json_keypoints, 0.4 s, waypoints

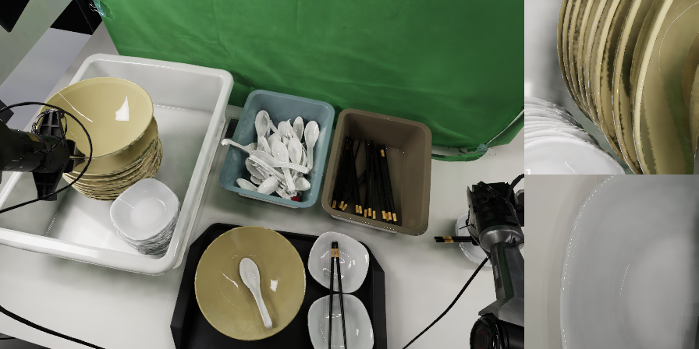R 492 -417 45, 10 -42 -90, -96 -26 2, 11. L 363 406 259, 44 14 -88, 88 13 46, 3. Camera 143 -7 774, 46 13 -88, 25 -97 -1
{"right": {"points": [479.9, -366.7, 153.2, 506.6, -413.3, 44.8, 476.9, -421.3, 45.3]}, "left": {"points": [309.5, 389.1, 365.0, 372.9, 407.7, 264.1, 352.7, 404.7, 253.5]}}

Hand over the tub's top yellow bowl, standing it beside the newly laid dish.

{"right": {"points": [481.1, -366.7, 153.6, 513.4, -411.6, 44.9, 471.3, -423.0, 45.8]}, "left": {"points": [306.9, 389.6, 374.5, 372.2, 407.3, 274.9, 354.9, 404.5, 265.1]}}
